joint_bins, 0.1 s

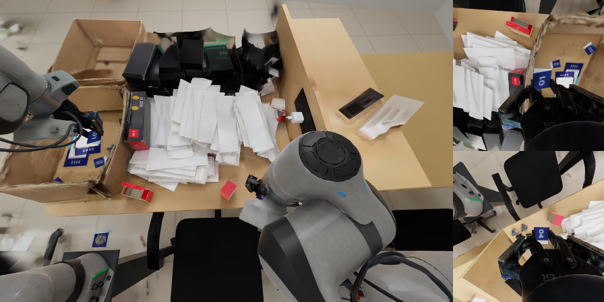R joints 8 -45 44 -153 31 116 54, 214 -156 253, 3 0 -100, 43 90 1, 40. L joints 7 -16 -12 -143 -8 130 -6, 442 396 238, 3 -5 -100, -11 99 -5, 46. Camera 124 -26 793, 40 -4 -92, -4 -100 3

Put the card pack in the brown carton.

127 136 135 131 127 134 131 0 129 134 130 132 129 130 129 17
